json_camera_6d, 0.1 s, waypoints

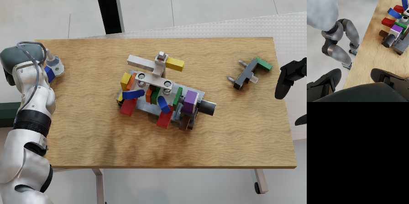R 242 8 613, -57 64 51, -35 -76 55, 50, tips -29 47 125, -27 104 123, -53 37 50. L -263 -50 789, 3 46 88, -23 -86 46, 31, tips 19 61 119, 21 100 117, 49 35 46. Camera 803, -3 -46 -89
{"right": {"position": [0.242, 0.008, 0.613], "rotation": [-0.743, -0.141, -0.655, -0.346, -0.757, 0.555], "gripper": 0.050, "thumb": [-0.029, 0.047, 0.125], "index": [-0.027, 0.104, 0.123], "middle": [-0.053, 0.037, 0.050]}, "left": {"position": [-0.263, -0.050, 0.789], "rotation": [-0.973, 0.216, -0.078, -0.227, -0.859, 0.459], "gripper": 0.031, "thumb": [0.019, 0.061, 0.119], "index": [0.021, 0.100, 0.117], "middle": [0.049, 0.035, 0.046]}}

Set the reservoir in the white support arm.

{"right": {"position": [0.242, 0.009, 0.613], "rotation": [-0.743, -0.134, -0.656, -0.348, -0.759, 0.550], "gripper": 0.056, "thumb": [-0.028, 0.047, 0.125], "index": [-0.027, 0.103, 0.123], "middle": [-0.053, 0.037, 0.050]}, "left": {"position": [-0.263, -0.056, 0.782], "rotation": [-0.973, 0.213, -0.085, -0.228, -0.862, 0.453], "gripper": 0.000, "thumb": [0.019, 0.061, 0.120], "index": [0.022, 0.101, 0.117], "middle": [0.049, 0.035, 0.046]}}
